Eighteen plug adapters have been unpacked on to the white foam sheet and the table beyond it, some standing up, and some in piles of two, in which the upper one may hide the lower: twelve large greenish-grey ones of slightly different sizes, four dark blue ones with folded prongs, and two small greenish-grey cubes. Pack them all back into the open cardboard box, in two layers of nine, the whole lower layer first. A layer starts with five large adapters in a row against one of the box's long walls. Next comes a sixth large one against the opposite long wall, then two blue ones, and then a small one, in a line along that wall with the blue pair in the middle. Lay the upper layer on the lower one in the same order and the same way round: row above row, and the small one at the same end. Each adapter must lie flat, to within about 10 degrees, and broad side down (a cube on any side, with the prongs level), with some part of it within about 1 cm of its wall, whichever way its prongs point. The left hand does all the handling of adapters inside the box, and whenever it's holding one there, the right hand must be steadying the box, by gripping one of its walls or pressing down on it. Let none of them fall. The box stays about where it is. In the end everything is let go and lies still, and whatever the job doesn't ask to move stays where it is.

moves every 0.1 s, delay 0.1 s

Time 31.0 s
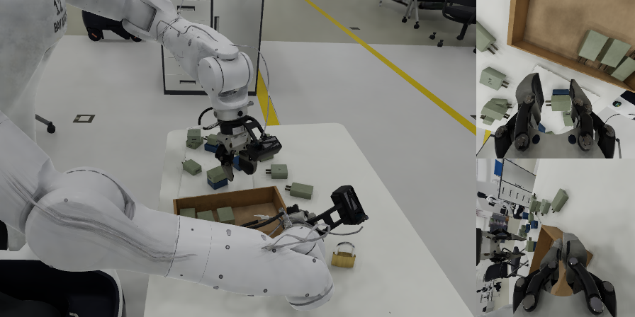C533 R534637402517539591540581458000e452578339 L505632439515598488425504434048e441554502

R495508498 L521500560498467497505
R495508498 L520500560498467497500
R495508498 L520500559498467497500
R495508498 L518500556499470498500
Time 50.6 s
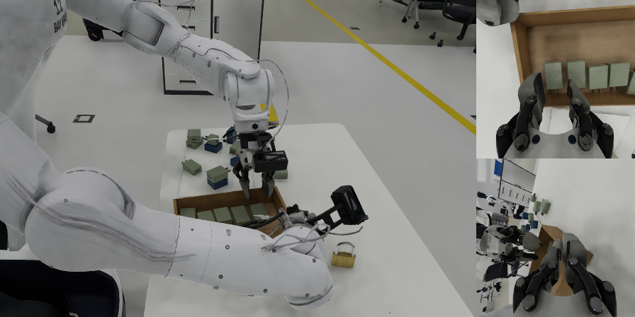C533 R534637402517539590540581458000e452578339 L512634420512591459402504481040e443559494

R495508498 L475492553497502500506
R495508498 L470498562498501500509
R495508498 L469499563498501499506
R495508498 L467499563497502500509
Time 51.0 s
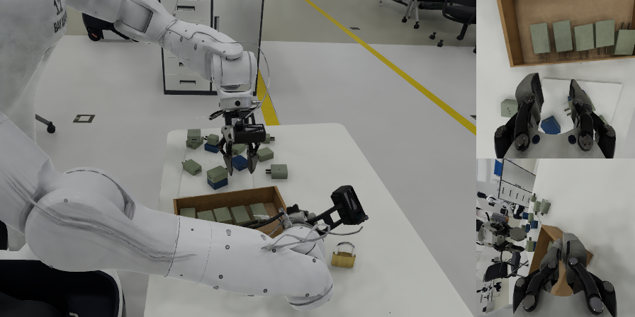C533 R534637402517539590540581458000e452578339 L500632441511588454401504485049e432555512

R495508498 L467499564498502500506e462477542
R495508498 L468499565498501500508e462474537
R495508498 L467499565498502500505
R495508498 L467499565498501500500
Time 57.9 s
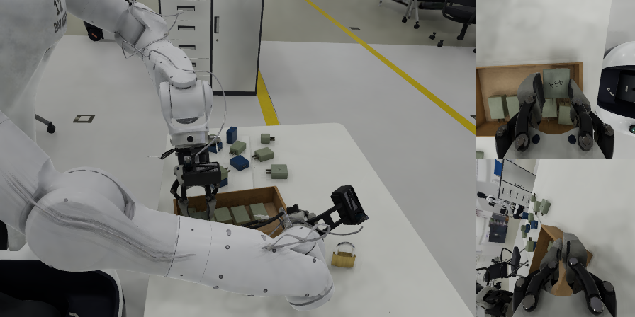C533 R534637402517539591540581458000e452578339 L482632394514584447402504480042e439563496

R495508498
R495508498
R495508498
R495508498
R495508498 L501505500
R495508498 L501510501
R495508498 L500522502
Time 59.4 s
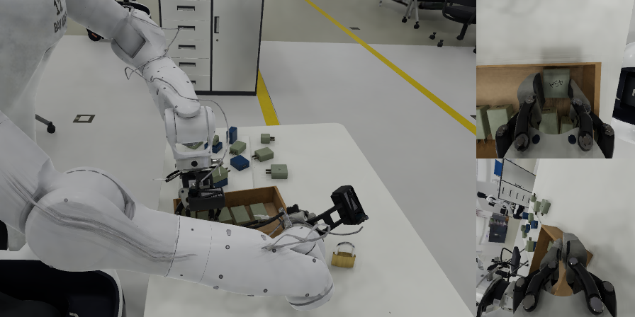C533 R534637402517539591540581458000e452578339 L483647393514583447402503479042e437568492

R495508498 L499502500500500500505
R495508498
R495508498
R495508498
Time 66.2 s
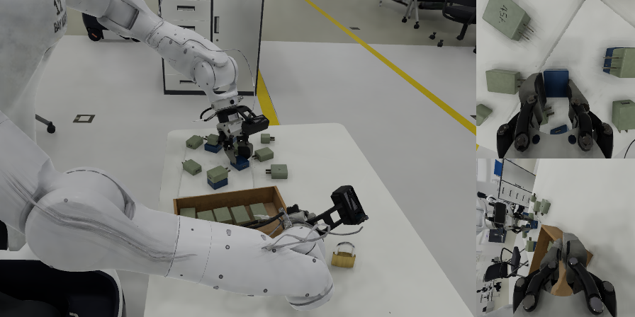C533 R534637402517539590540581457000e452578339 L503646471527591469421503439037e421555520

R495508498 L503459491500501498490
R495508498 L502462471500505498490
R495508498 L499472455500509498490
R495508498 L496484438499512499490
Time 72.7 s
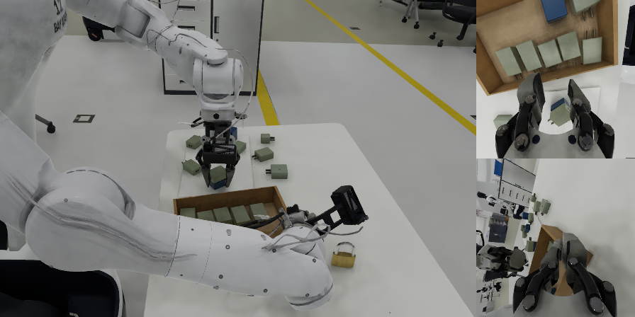C533 R534637402517539590540581457000e452578339 L490633427502594467400503504042e437558504

R495508498 L509497573507511499500
R495508498 L509498573507510499500
R495508498 L510496575508511498500
R495508498 L514492581510512496500
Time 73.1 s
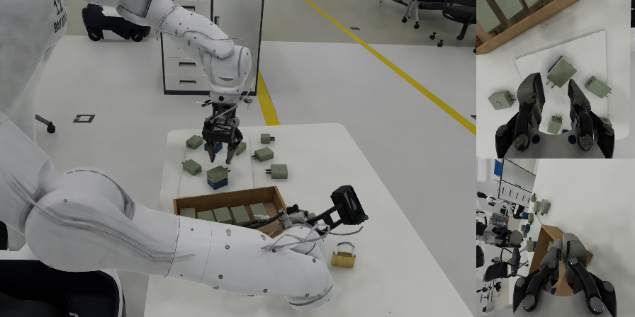C533 R534637402517539590540581457000e452578339 L491634453496596472402502522042e437544514

R495508498 L516490578509512495500
R495508498 L513492575508512496500
R495508498 L509494568506509498500
R495508498 L507496562504507498500
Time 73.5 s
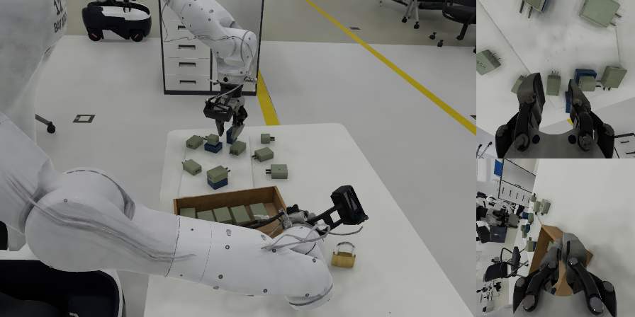C533 R534637402517539590540581457000e452578339 L495632486496599484409503542042e438526518

R495508498 L506497550503504498500e501483500
R495508498 L505497540502501499500e504484497
R495508498 L506495528
R495508498 L505497520
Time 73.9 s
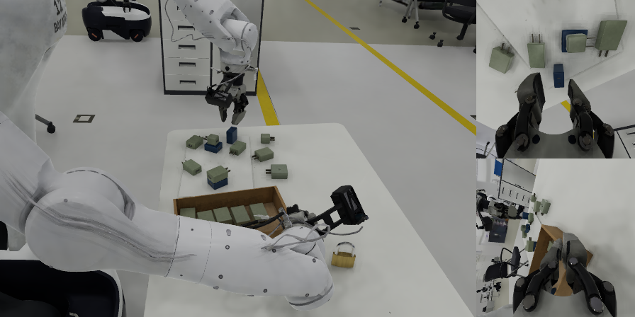C533 R534637402517539590540581457000e452578339 L496631502496599486411503546042e438521519

R495508498 L502499510
R495508498 L501499504
R495508498 L501499501e502496498
R495508498 Le502496498
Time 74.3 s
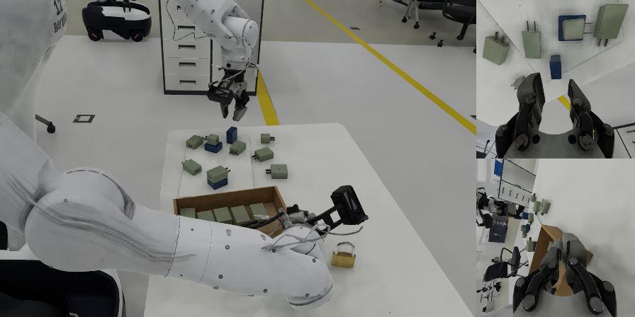C533 R534637402517539590540581457000e452578339 L496631505497599486411503545042e438521519

R495508498 L502498501
R495508498 L502498500
R495508498
R495508498
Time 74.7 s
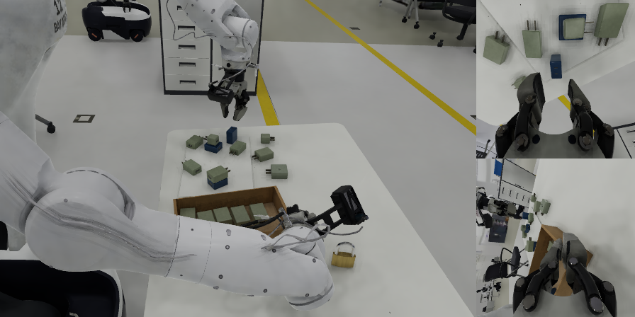C533 R534637402517539590540581457000e452578339 L497631505497599487411503546042e438520518

R495508498
R495508498
R495508498
R495508498
R495508498 L500506499
R495508498 L500513499501499500500
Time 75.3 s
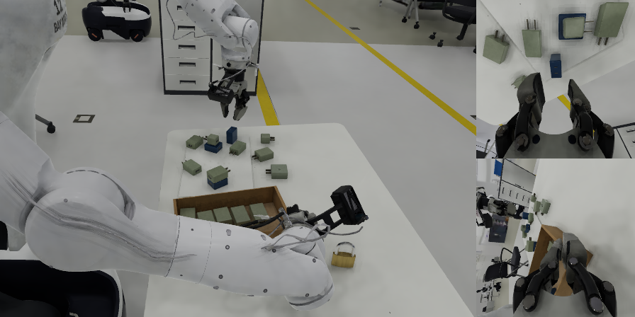C533 R534637402517539590540581457000e452578339 L497631505497599487411504546042e439521518

R495508498 L499523499
R495508498 L499529498500498500500
R495508498 L498525499
R495508498 L498517499e509506490
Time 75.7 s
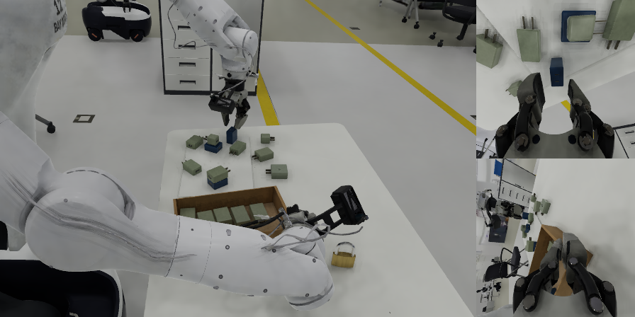C533 R534637402517539590540581457000e452578339 L497640505498599488410503543042e441525516

R495508498 L500508499499500500467e507500492
R495508498 L500502501501501501467
R495508498 L501499500500501500479
R495508498 L500500499500500500488
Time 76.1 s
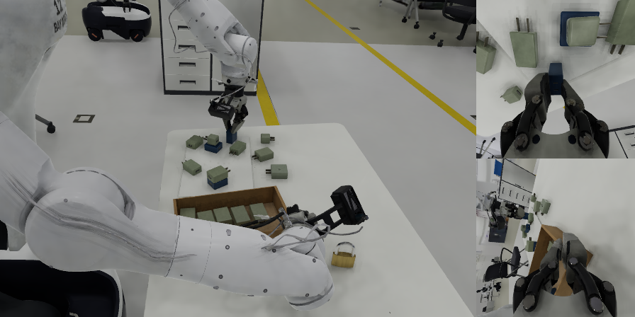C533 R534637402517539590540581457000e452578339 L497642505497599487410503543021e442526514

R495508498 L500500501500500500488
R495508498 L500500500500500500488
R495508498
R495508498
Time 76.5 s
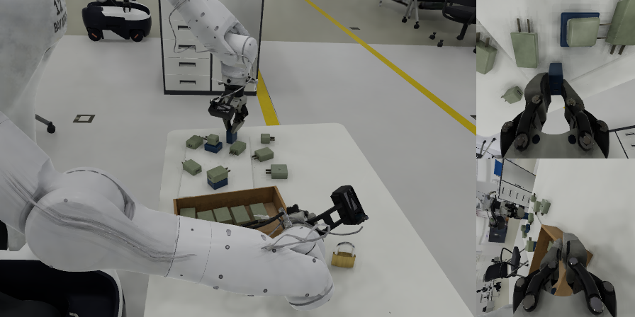C533 R534637402517539590540581457000e452578339 L497642505497599487410503544021e442526514

R495508498
R495508498
R495508498
R495508498
R495508498
R495508498
R495508498 L500496500499500499490
R495508498 L499492501499500498490
R495508498 L500491501495499489490
R495508498 L500493500491498480490
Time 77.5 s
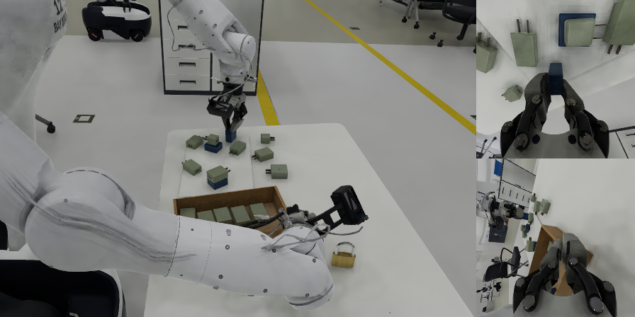C533 R534637402517539590540581457000e452578339 L497641504501599486411508544021e439525517

R495508498 L493496503487496474490
R495508498 L491497504485495469490
R495508498 L485501507484495468490
R495508498 L481506508485495469490
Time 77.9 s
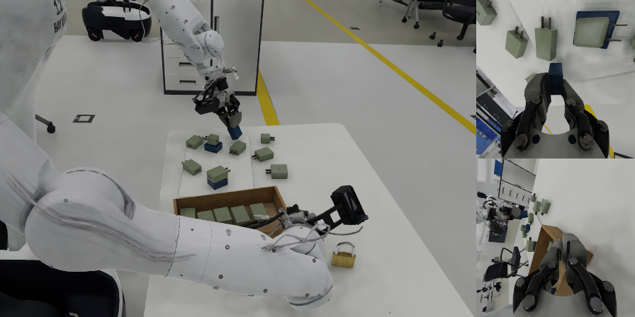C533 R534637402517539590540581457000e452578339 L498637504549581466426559534021e421525530

R495508498 L482510508488495474490
R495508498 L483512505490497478490
R495508498 L489513504493498485490
R495508498 L491516502496499491490
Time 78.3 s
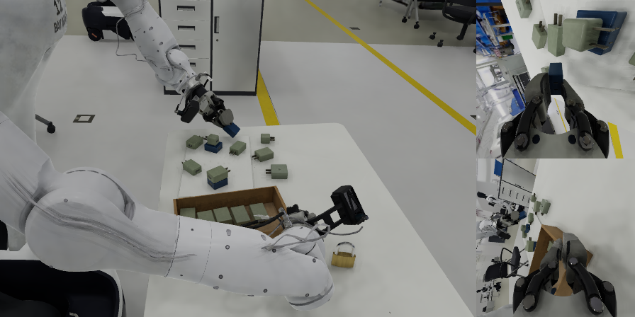C533 R534637402517539590540581457000e452578339 L493639507574553459451585520021e413533533

R495508498 L496513499498500496490
R495508498 L496514498
R495508498 L499507499
R495508498 L500502499
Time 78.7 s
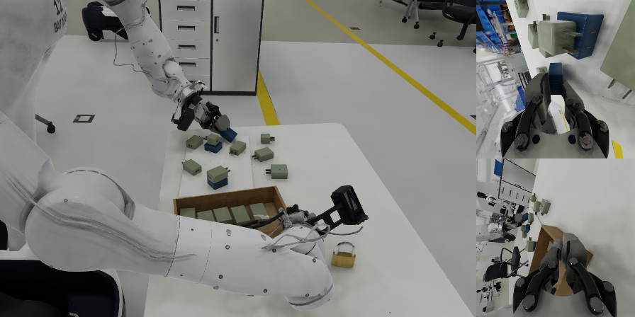C533 R534637402517539590540581457000e452578339 L492643507576550458454587518021e414538531

R495508498
R495508498
R495508498
R495508498
R495508498
R495508498
R495508498
R495508498
R495508498 L500500500500500500514
R495508498 L500500500500500500507
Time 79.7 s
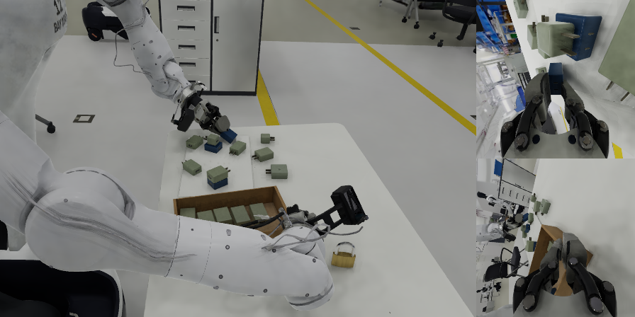C533 R534637402517539590540581457000e452578339 L492643506576550458454587518023e414538531

R495508498
R495508498
R495508498
R495508498
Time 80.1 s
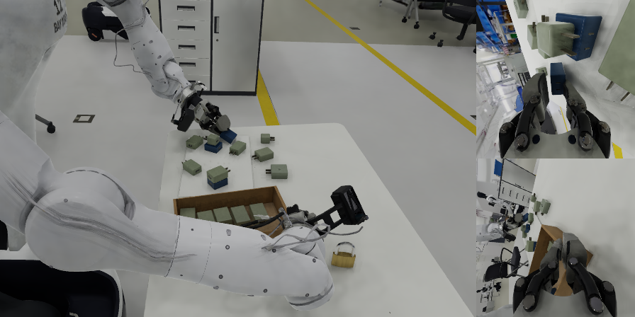C533 R534637402517539590540581457000e452578339 L492643506576550458454587518028e414538531

R495508498
R495508498 L497502501
R495508498 L494503502
R495508498 L489505504
R495508498 L487506505
R495508498 L484506506
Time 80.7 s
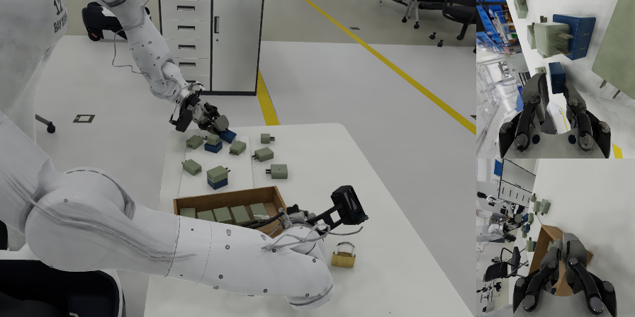C533 R534637402517539590540581457000e452578339 L490644507577549458454587518028e413539531

R495508498 L483504506
R495508498 L485503505
R495508498 L487502504
R495508498 L492494502e487495505
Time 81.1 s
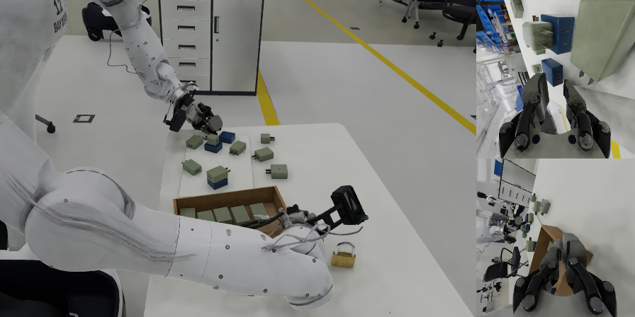C533 R534637402517539590540581457000e452578339 L485645509577549458454587518028e411538532

R495508498 L495487501e484491507
R495508498 L501482502500495503500
R495508498 L503481501501491505500
R495508498 L507482499499482511509
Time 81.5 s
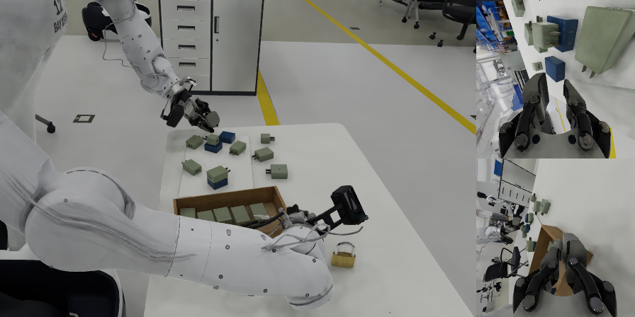C533 R534637402517539590540581457000e452578339 L484640509576553463449584516028e405533535

R495508498 L506487499497474518509
R495508498 L508486496494470520513
R495508498 L509487495492469520509
R495508498 L510489493488470519513
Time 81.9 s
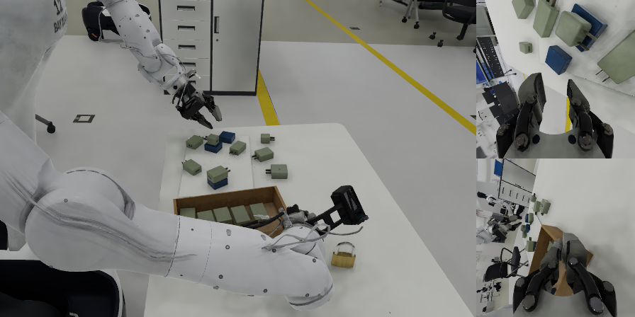C533 R534637402517539590540581457000e452578339 L486637511566575491425564481043e402527536

R495508498 L510491492486470518509
R495508498 L512493493484470516510
R495508498 L513494492482470514506e512507497
R495508498 L513496495482470511500e509509497
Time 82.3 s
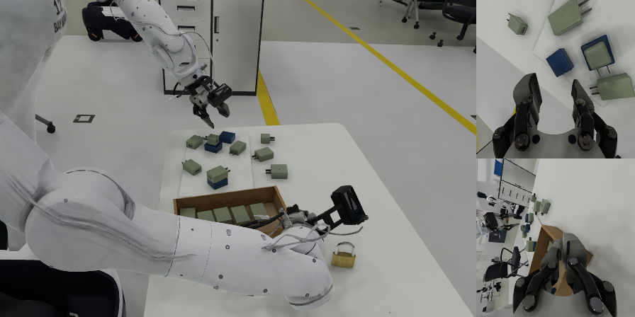C533 R534637402517539590540581457000e452578339 L489635509549587498430538439055e405527536

R495508498 L510501495480471509500
R495508498 L508503497483476506500
R495508498 L510502499487481503500
R495508498 L508503497491488502500
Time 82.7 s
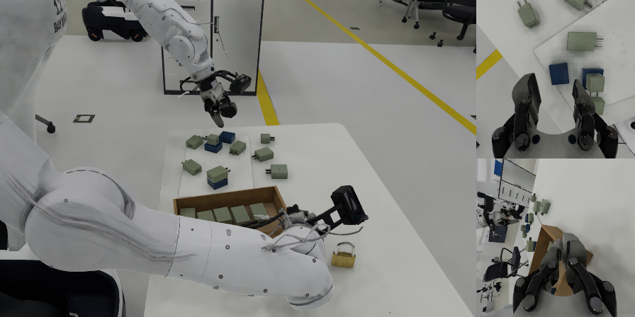C533 R534637402517539590540581457000e452578339 L494635507541591490461508408056e408530534

R495508498 L507503498496494501500
R495508498 L503502498
R495508498
R495508498
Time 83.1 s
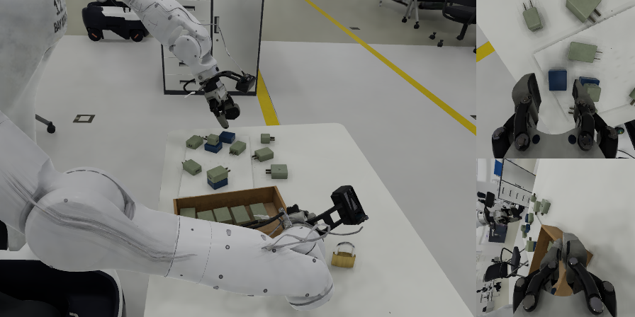C533 R534637402517539590540581457000e452578339 L495635506541591489466504406056e410531534

R495508498
R495508498
R495508498
R495508498
R495508498
R495508498 L498506500
R495508498 L495512501
R495508498 L493523502500501501500
R495508498 L493531503
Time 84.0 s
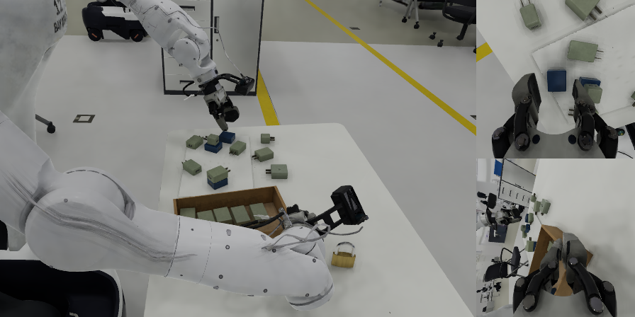C533 R534637402517539590540581457000e452578339 L495638506541590489466504406056e410532534

R495508498 L494526501
R495508498 L496518499
R495508498 L499508499500501501467
R495508498 L498504500500501501467
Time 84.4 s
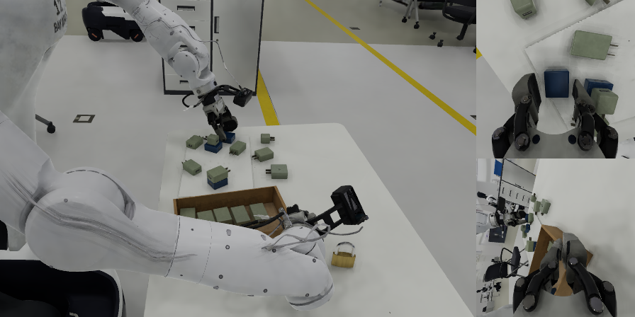C533 R534637402517539590540581457000e452578339 L494647507540591489465504406051e413535532

R495508498 L499501501500501500479
R495508498 L499501500500501500486
R495508498 L498501500500500500486
R495508498 L498501501500500500486
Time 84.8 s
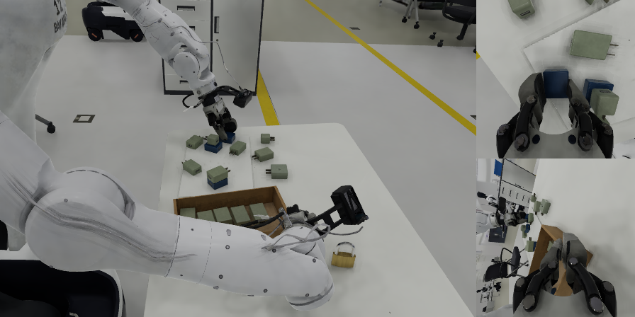C533 R534637402517539590540581457000e452578339 L494647507540591488465503406038e413535532

R495508498 L499501501
R495508498
R495508498
R495508498
R495508498
R495508498
R495508498
R495508498
R495508498 L499495500
R495508498 L499489500
R495508498 L502473497
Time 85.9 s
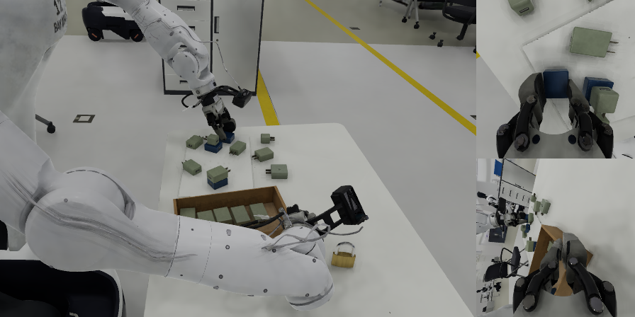C533 R534637402517539590540581457000e452578339 L492646507539591488464503407038e412534533

R495508498 L506459493
R495508498 L510459476500505498490
R495508498 L510466460499509498490
R495508498 L510479444499514498490
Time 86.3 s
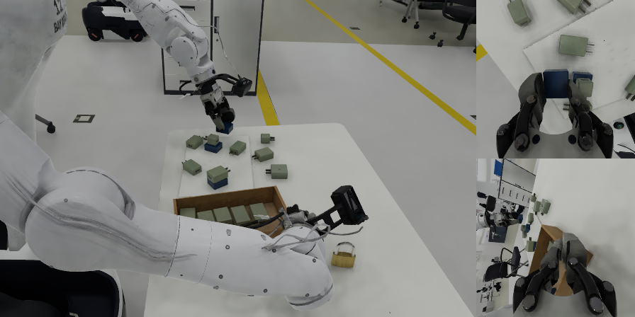C533 R534637402517539590540581457000e452578339 L492634499537592486459503409038e411531533

R495508498 L511489436499518498490
R495508498 L510495430499519499490e526516487
R495508498 L509496430499520499490e528518484
R495508498 L506498428498520499490
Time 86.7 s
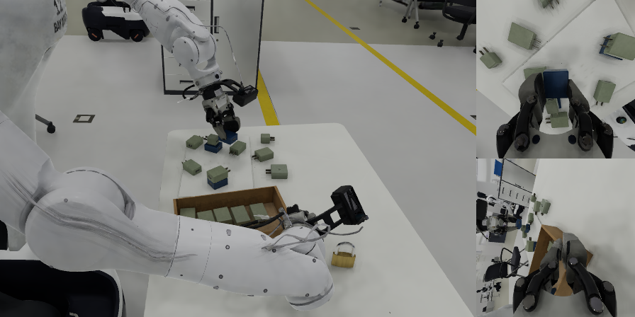C533 R534637402517539590540581457000e452578339 L496632474534591477437504423038e420534529

R495508498 L506499430499519500490
R495508498 L508497430499519499490
R495508498 L509496430499520499490
R495508498 L508496430499520499490e533517466
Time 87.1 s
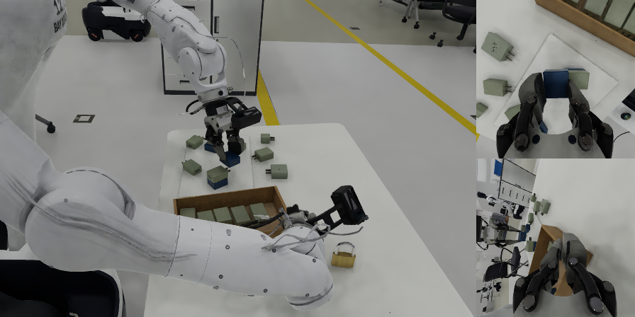C533 R534637402517539590540581457000e452578339 L497633451527591470420503440038e431539521

R495508498 L509496430499520499490e531518462
R495508498 L506497429498519500490
R495508498 L506497430498519499490
R495508498 L507496435499516499490
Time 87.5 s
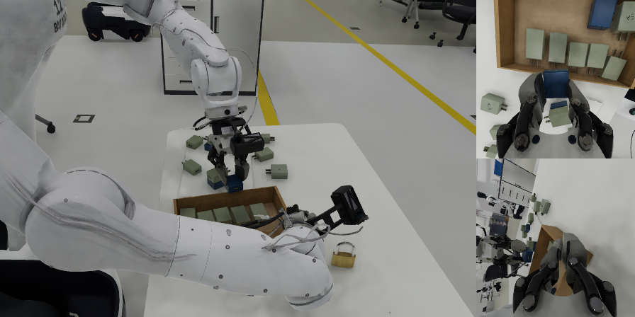C533 R534637402517539590540581457000e452578339 L499633425517591463407503464038e444545506

R495508498 L507496441499512499490
R495508498 L505496453499507499490e513509464
R495508498 L504496462499504499490e508509471
R495508498 L502496472
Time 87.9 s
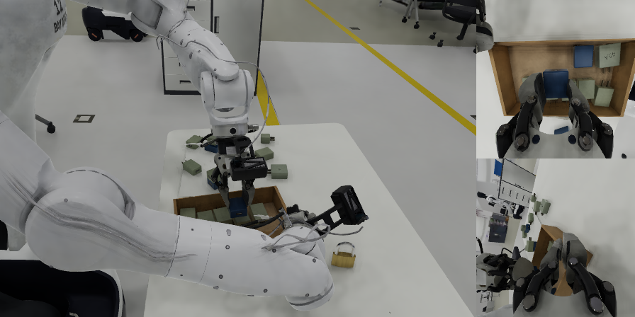C533 R534637402517539590540581457000e452578339 L502633405512591461402504478038e451548490

R495508498 L501496478
R495508498 L502496488
R495508498 L501497493
R495508498 L501497497
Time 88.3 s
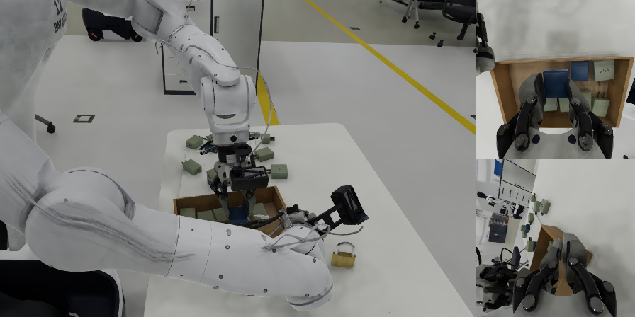C533 R534637402517539590540581457000e452578339 L502633399512591461402504480038e453549485

R495508498 L501497497
R495508498 L502496498
R495508498 L501496497
R495508498 L501497498
R495508498 L501498499
R495508498
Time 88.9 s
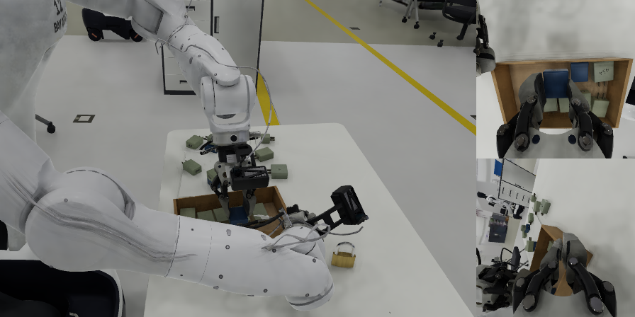C533 R534637402517539590540581457000e452578339 L502632398512591460402504479038e453549484

R495508498
R495508498
R495508498
R495508498
R495508498 L501506500
R495508498 L502512500
R495508498 L500525501
R495508498 L499535500
R495508498 L496533500
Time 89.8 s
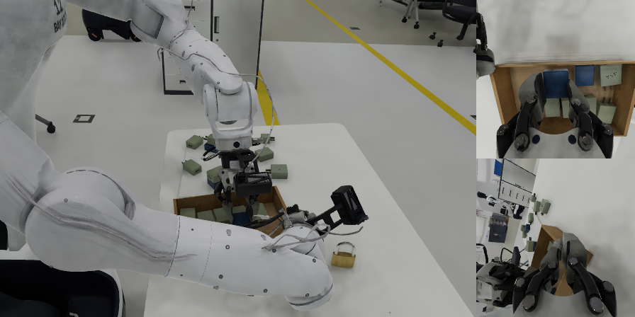C533 R534637402517539590540581457000e452578339 L504640398513590459402504479038e452552482

R495508498 L494527500
R495508498 L493517498
R495508498 L491510497
R495508498 L494504497
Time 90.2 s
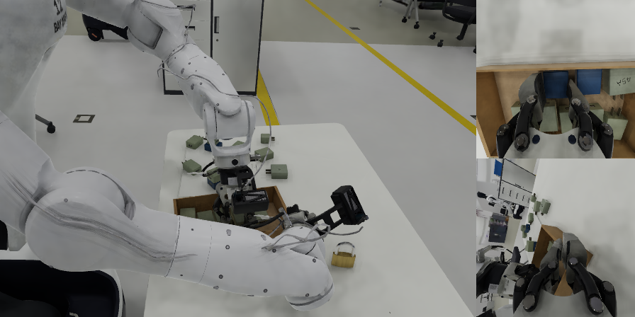C533 R534637402517539590540581457000e452578339 L502646397512591460402504479038e451555479

R495508498 L496503499
R495508498 L498503501501501500514
R495508498 L498503501501501500505
R495508498
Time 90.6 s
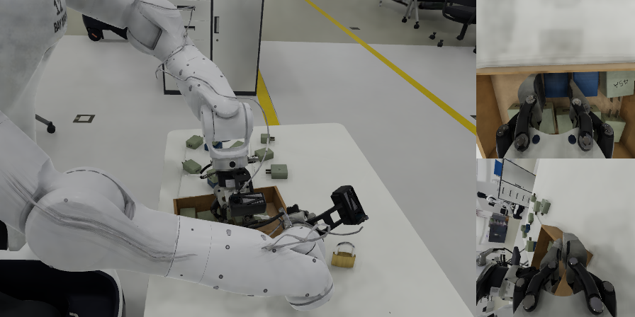C533 R534637402517539590540581457000e452578339 L501647396512591460402504480046e451555479

R495508498
R495508498
R495508498
R495508498
R495508498
R495508498
R495508498
R495508498
R495508498
R495508498
R495508498
R495508498
R495508498 L500493499
R495508498 L499486499
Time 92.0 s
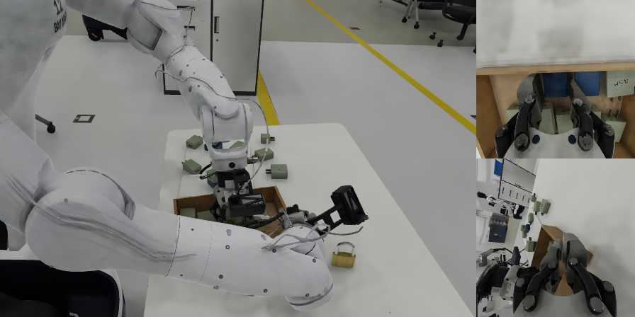C533 R534637402517539590540581457000e452578339 L501647397511591460402504480043e451555479

R495508498 L501474498
R495508498 L502468499
R495508498 L502471507498506499500
R495508498 L500478517498512499500
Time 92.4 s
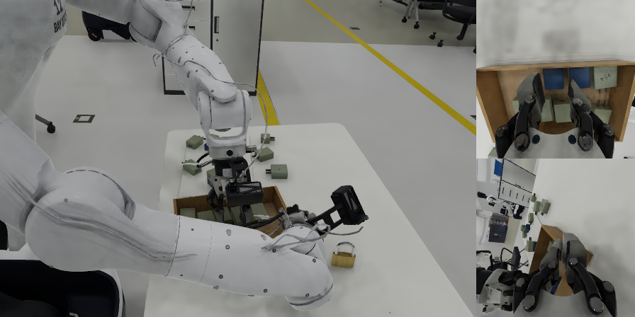C533 R534637402517539590540581457000e452578339 L499637396509591459401503485043e452551484

R495508498 L498486536499518499500
R495508498 L495490547498524499500
R495508498 L495494555499529500500
R495508498 L495496557499533500500
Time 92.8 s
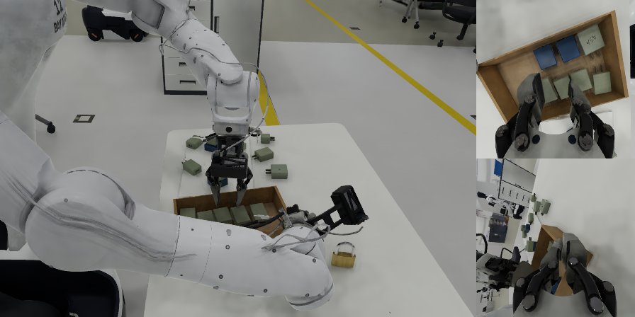C533 R534637402517539590540581457000e452578339 L496633410496590456401503516043e452545491

R495508498 L496496556498534500500
R495508498 L494496560499538501500
R495508498 L491494569500545501500e518456477
R495508498 L487493578500551503500e517462472
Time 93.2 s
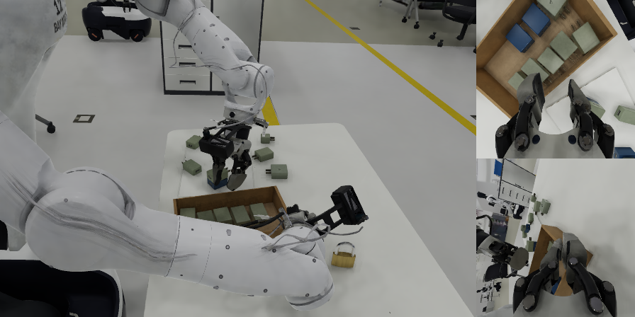C533 R534637402517539590540581457000e452578339 L493633426479588457417507555043e455536491

R495508498 L483491589502557504500e515470471
R495508498 L480489597504561506500e511479473
R495508498 L479487599505561507500e508485477
R495508498 L483488591506556506500e505489484
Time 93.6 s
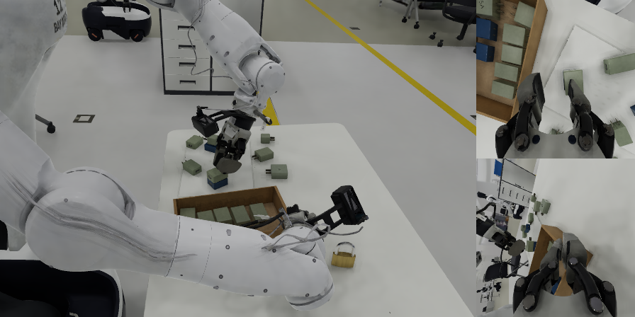C533 R534637402517539590540581457000e452578339 L486632452453586479470507595043e458529485

R495508498 L492492568504543503500
R495508498 L492495551500537502500
R495508498 L491496548500531502500
R495508498 L491496546501526502500
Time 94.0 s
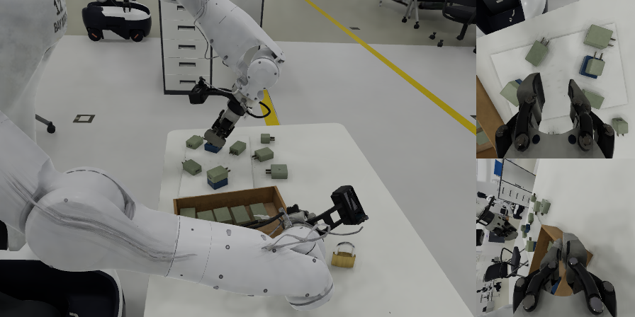C533 R534637402517539590540581457000e452578339 L482630478448584511527504596043e459525484

R495508498 L493496540501517501500
R495508498 L493496534500509501500
R495508498 L495496525500504501500e499489504
R495508498 L496497518e500491500
